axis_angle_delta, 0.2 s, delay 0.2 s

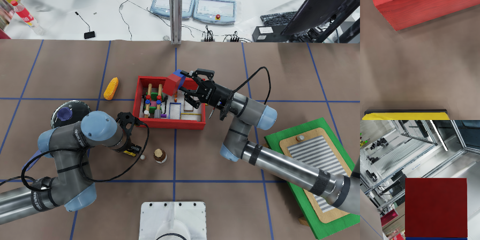R 517 -30 305, 42 90 9, 50 -31 81, 50. L 333 187 63, -1 0 -100, -35 -94 0, 63. Camera 188 -20 788, 36 -1 -93, 0 -100 1

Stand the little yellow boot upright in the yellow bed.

right position: 0.0 0.0 0.0; gripper: 1.0
left position: 0.1 0.0 -0.6; rotation: 0.48 -0.30 0.82 0.2
